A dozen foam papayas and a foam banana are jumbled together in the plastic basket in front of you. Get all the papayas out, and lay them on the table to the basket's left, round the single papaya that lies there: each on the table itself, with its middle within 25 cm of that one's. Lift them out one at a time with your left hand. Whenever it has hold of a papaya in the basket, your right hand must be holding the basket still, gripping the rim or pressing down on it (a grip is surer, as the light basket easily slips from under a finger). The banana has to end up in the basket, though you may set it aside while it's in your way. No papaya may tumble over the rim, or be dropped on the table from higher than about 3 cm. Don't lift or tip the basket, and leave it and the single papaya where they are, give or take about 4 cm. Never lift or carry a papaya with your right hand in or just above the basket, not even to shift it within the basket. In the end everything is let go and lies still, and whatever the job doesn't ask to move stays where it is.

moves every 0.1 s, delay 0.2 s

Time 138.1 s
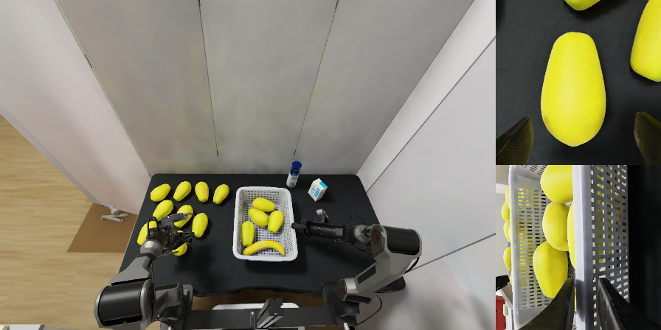C550 R552723352422551536555584499014 L433724335499597524595493531077

L526479507497498498500
L531479511496498498500
L533481511495498498500
L535487511494498499500
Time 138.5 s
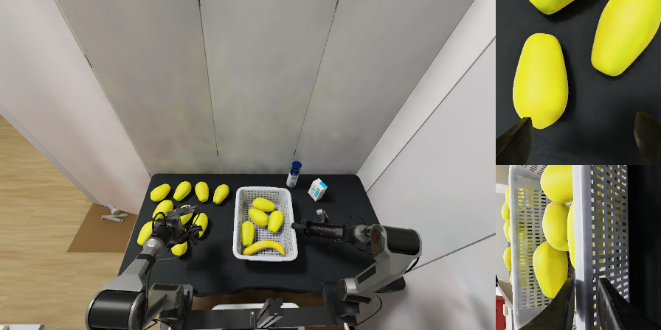C550 R552723352422551536555584499014 L443717339502597522594490533077

L536491511493499500500
L535493511494499500500
L536495512494499501500
L537496512494499501500
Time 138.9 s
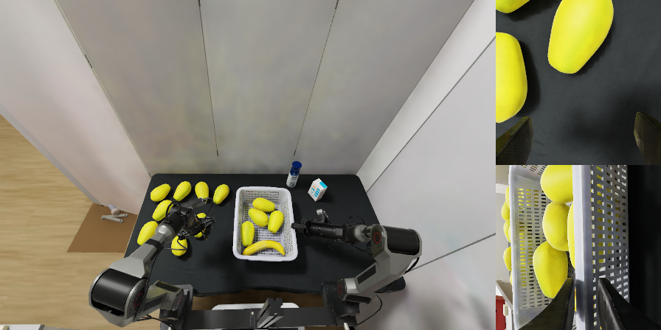C550 R552723352422551536555584499014 L455714343505599516593490534077

L536497512495498501500
L536497512495497501500
L538497512496496501500
L536497512496496501500
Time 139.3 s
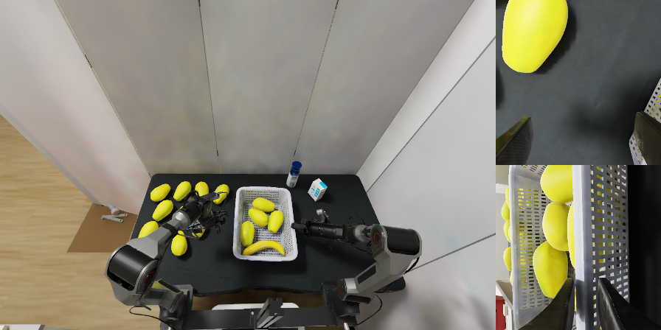C550 R552723352422551536555584499014 L470713349505599511593491537077

L536497512497495501500
L537497512497494500500
L536497511497494500500
L537496511498493500500
